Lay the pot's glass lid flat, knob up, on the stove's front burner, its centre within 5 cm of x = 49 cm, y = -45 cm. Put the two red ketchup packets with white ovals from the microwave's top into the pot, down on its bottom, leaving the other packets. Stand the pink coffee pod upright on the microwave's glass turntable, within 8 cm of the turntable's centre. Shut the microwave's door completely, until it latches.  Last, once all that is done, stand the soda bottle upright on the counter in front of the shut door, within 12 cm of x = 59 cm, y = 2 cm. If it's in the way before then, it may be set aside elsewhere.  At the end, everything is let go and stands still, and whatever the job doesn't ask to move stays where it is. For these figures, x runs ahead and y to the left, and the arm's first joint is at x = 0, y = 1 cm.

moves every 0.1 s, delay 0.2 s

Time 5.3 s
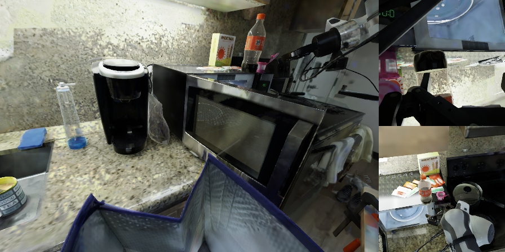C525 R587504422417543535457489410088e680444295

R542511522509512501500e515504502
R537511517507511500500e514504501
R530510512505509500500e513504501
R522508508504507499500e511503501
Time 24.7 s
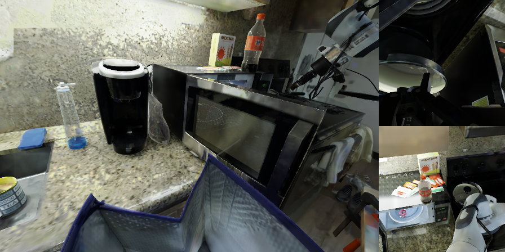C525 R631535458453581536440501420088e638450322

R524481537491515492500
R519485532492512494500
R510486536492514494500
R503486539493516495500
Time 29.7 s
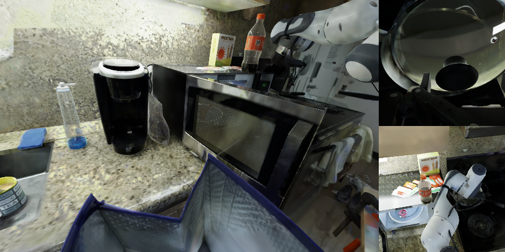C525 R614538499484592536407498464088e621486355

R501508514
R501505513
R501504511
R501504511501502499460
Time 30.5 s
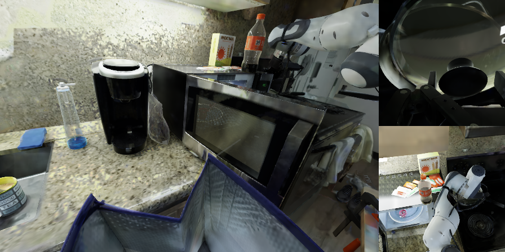C525 R615542503485592537406499465064e622489358

R498500502500500500460
R499500500500500500460
R499500499500500500460
hold
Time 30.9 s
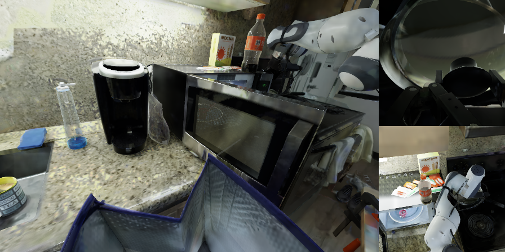C525 R615542504486591538406499465060e623491359

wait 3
R500491498
R500483498
R500474498
R500465498
R502467497
R505472496
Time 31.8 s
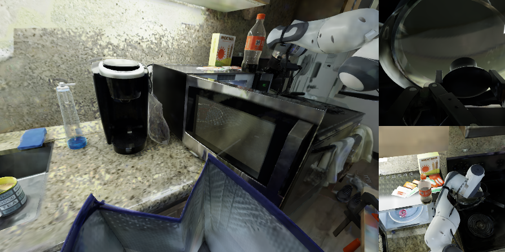C525 R613540505485591538406499465060e624491360

R506478496
R506482495
R505483495
R505484495
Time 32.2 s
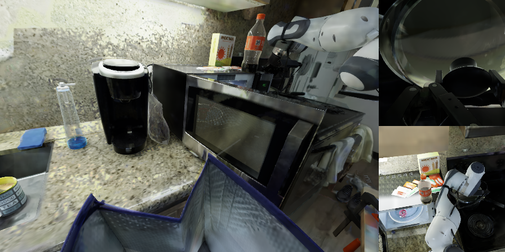C525 R613537505485591539406499465060e625491360

R505485495
R504488496
R502493497
R501498498
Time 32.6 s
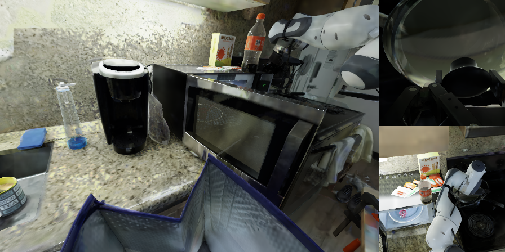C525 R614534504485591538406500465060e625490360

R500502500
R499504500
R499504500
R499504501
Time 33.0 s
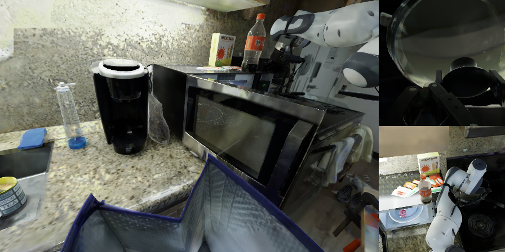C525 R615532504485591538406499465060e626489360

R499504501
R499504501
R499503501
R499502501
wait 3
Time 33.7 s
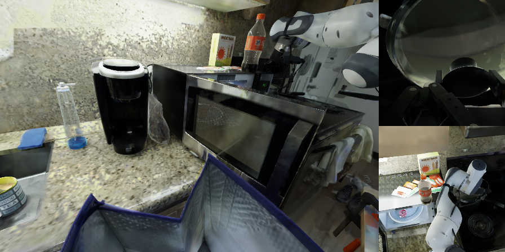C525 R615533504486592537406499465060e625489360

hold
R506499494
R513499487
R523500476
R531498466
R535496457
R527496462
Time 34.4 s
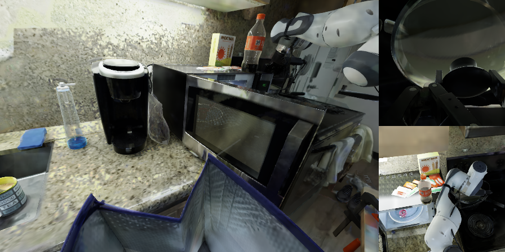C525 R619535501487591538406501467060e623486357

R527497460
R529499458
R534500456
R527499462
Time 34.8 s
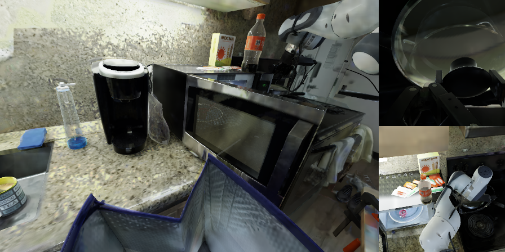C525 R627534493487592538406500467060e620479349

R527499461
R528498460
R532498457
R525498463
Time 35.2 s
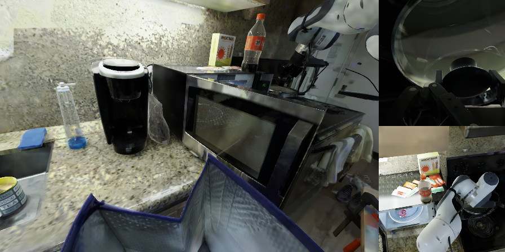C525 R636534484487592538405501467060e619472342

R526499462500497502490
R527500461500497502490
R530501459501497501490
R530510459501497501490e516471470
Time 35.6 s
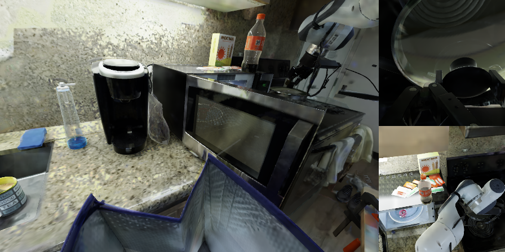C525 R644535475488592537406500467060e619467336

R527519461501497502490e516474473
R517518470501497502490
R510526478501497502490
R504532486501498502490
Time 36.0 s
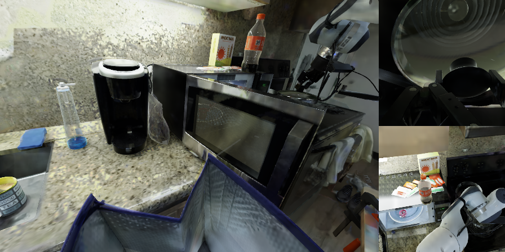C525 R653539466488592537406501467060e621462331

R501532492502498502490
R498535496502498502490
R500533500503498502490
R502530502503498502490
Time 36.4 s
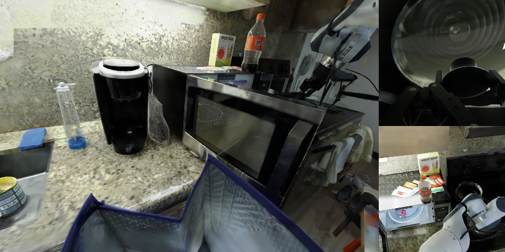C525 R653549462488593536406500467060e621461330

R505526503503499501490
R506517503
R506514504
R505512504
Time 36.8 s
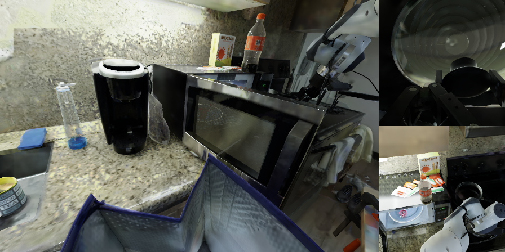C525 R652557461486592536406499466060e621462332

R505512504
R506512504
R506512504
R506510504
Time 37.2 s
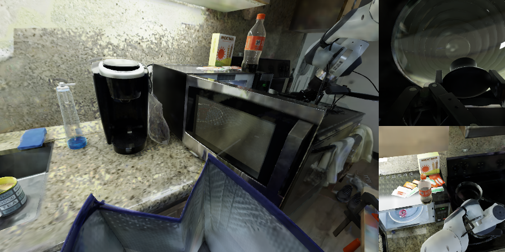C525 R652560462486592536406499466060e621463333

R507511503
R508512502
R509512502
R509511501
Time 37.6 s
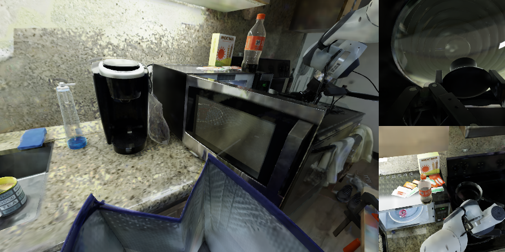C525 R651562462487592537406500466060e620464334

R510510501
R510506502
R510503503
R510502503
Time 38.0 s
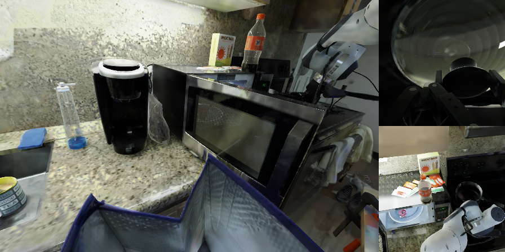C525 R651564462486592536406499466060e620465334

R510501502501499500528
R511501501501499499528
R511501501501499499528
R511501501501499499520
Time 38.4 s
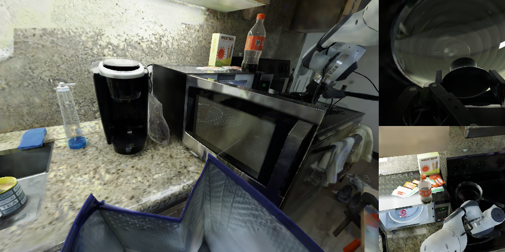C525 R651564462485592537406499466068e620465334

R511501500500498499511
R511502500
R511502500
R511502500
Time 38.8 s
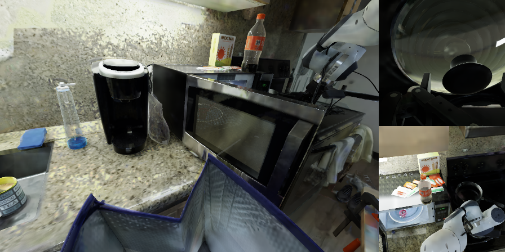C525 R651564463485591538406499467088e620465334

R511502500
R511502500
R511502500
R511502500
R511502500
R511502500
R511502500
R511502500
R511502500
R511502500
R511502500
R511502500
R511502500
R511502500
R511502500
R511502500
R511502500
R511502500
R506500499
R501499498500499499500
R494483498
R488467497
R481447496499497499460
R475435492498496499460
R470430489496494501460
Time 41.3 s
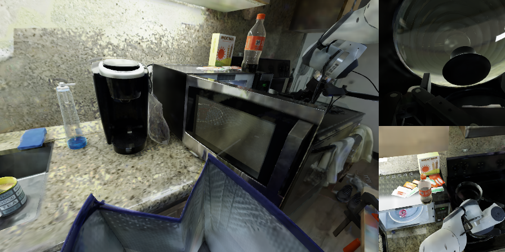C525 R650557464487591540406501466085e620464332

R468430488495493501469
R467433488495491502480
R467435490495490502490
R464438494497489502500
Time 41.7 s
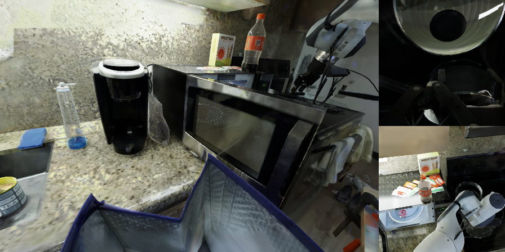C525 R642535465485591539409502458044e621460326

R461440497499488503500
R457443502502486505500e522486494
R453446505504485506500e524487498
R453457507504485507500
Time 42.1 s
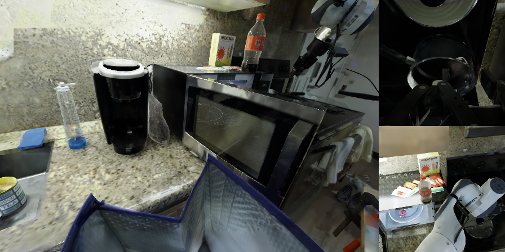C525 R632516467478589539415502448044e624456324

R453467507503485507500
R459477507502487506500
R458485508501488507500
R453491509501489508500
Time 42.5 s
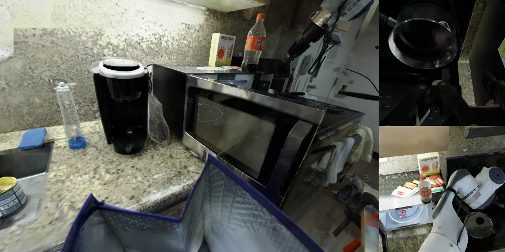C525 R620504471469585542421502439044e628455324

R453496509500490507500
R452502509499491506500
R451506511499493506500
R450511513499493505500
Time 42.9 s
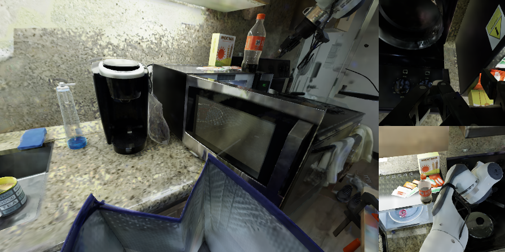C525 R607499475457580542428498430044e629456328

R463512510498495503500
R463514511498495502500
R460513512498495503500
R454513513498494504500
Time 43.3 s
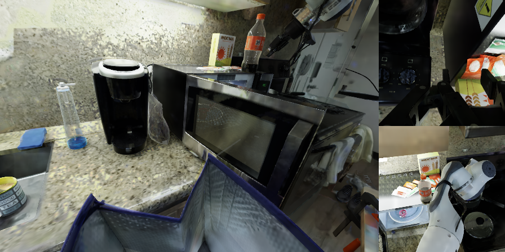C525 R595500478451577540432495427044e627459332

R464512510498495502500
R464513511498496502500
R465512511498496502500
R464511510498496503500
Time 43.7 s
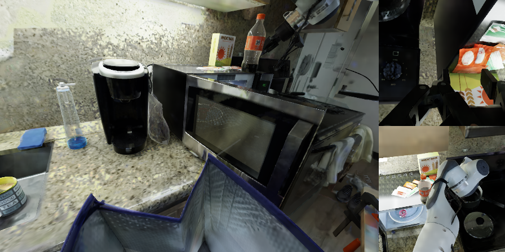C525 R585502482446575539435493424044e625463337

R467511509498496503500
R471511507498496502500
R479510505497497501500
R482509503497498501500
